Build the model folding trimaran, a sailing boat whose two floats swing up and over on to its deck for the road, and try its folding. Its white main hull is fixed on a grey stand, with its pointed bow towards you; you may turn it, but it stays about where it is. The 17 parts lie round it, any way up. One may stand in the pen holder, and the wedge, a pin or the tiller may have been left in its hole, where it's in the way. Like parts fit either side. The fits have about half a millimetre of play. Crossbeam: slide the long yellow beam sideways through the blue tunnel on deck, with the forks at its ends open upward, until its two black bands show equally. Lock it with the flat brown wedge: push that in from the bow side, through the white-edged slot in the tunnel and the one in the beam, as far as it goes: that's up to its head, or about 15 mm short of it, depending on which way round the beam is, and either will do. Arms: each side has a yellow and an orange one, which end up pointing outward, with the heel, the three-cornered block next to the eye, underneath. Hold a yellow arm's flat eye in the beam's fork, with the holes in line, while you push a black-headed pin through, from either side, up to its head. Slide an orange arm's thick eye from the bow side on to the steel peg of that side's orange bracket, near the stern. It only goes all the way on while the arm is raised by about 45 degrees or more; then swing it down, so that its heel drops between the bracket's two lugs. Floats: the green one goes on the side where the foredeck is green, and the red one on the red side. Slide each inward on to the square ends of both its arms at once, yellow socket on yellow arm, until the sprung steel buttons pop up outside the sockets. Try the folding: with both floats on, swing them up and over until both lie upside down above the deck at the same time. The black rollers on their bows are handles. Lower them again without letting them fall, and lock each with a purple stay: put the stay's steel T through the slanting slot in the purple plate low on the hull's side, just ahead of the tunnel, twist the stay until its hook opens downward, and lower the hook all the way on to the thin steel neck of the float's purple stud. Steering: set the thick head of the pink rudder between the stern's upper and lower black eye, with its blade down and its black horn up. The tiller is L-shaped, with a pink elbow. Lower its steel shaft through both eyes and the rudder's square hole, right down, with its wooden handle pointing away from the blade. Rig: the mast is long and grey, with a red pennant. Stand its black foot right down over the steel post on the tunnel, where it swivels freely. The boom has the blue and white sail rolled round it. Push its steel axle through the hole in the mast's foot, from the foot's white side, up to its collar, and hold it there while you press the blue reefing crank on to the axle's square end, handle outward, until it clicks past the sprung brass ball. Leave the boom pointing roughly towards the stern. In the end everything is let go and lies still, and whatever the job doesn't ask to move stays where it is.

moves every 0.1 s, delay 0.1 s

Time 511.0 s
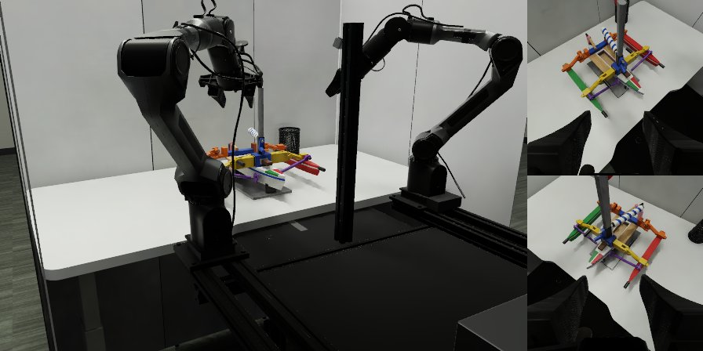C517 R542541565436572527539501592059 L480543529513574566598501480059

R501498498 L495487512508497499500
R501498498 L495487512507497499500
R502498499 L495487513507497498500
R502498499 L495487513508497498500
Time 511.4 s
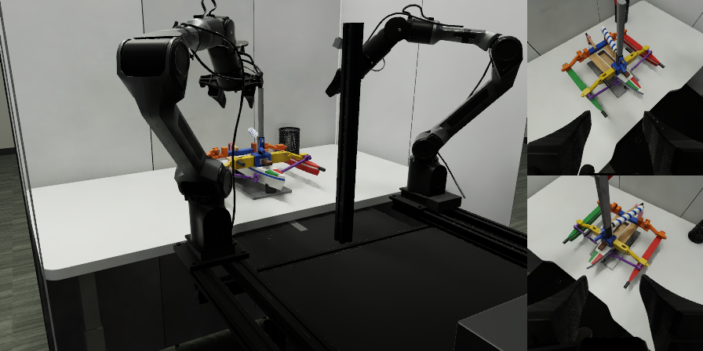C517 R542541565436572527539501592059 L480543528513574566598501480059

R501498499 L495486513508497499500
R501498498 L495486513508497499500
R501498498 L494487513508497499500
R502498499 L495487512507497498500
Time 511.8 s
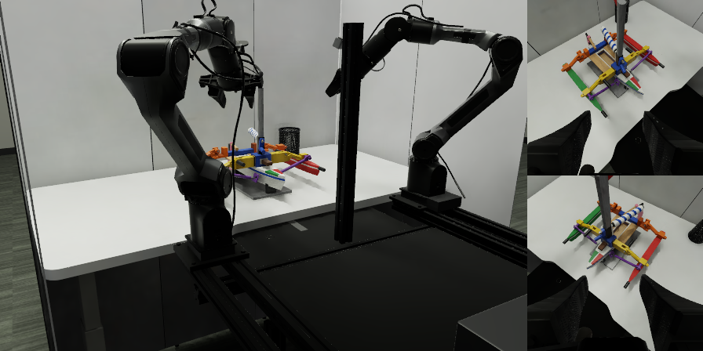C517 R542541565436572527539501592059 L480543529513574566598501480059

R502498499 L495486512507497499500
R501498499 L495486513508497499500
R501498498 L495487513508497499500
R501498498 L495486512507497498500
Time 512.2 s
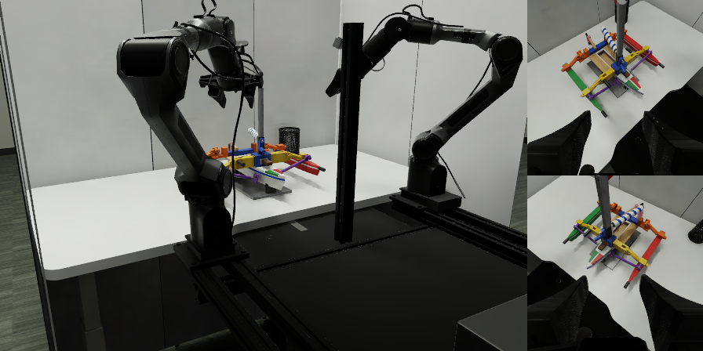C517 R542541565436572527539501592059 L481543529513574566598501480059

R502498499 L495486513507497499500
R502498499 L495486513508497499500
R501498499 L495487513508497499500
R501498498 L495487512507497498500
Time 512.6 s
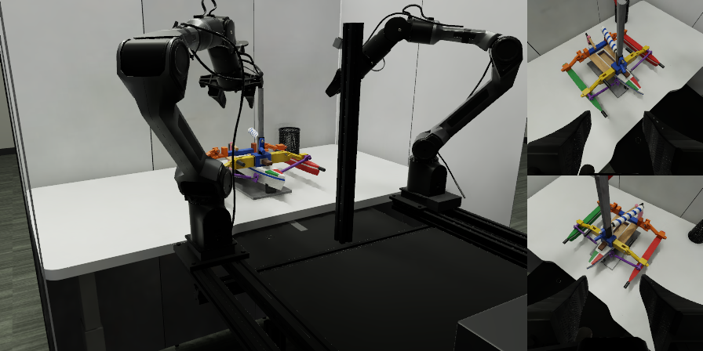C517 R542541565436572527539501592059 L481543529513574566598501480059

R501498498 L495487512507497498500
R501498498 L495486513508497499500
R502498499 L495486513508497499500
R502498499 L495486513507497499500
R502498499 L495487512507497499500
R501498498 L495487512508497499500
done
